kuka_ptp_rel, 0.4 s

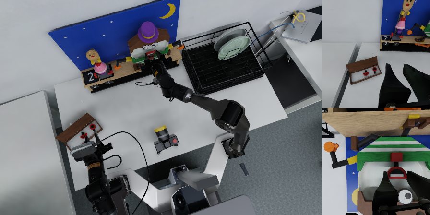R joints 40 111 -90 -79 36 -87, 503 -37 258, 94 3 -34, -3 100 2, 43. L joints 8 28 -32 -9 35 10, 214 307 265, 89 4 -46, 4 -100 -1, 32. Camera 23 72 1080, 26 -8 -96, -32 -95 0

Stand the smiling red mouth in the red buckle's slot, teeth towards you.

R: PTP_REL {A1 0.20, A2 0.65, A3 1.21, A4 -2.41, A5 0.02, A6 3.28}
R: GRIP(0.0)
L: GRIP(33.1)
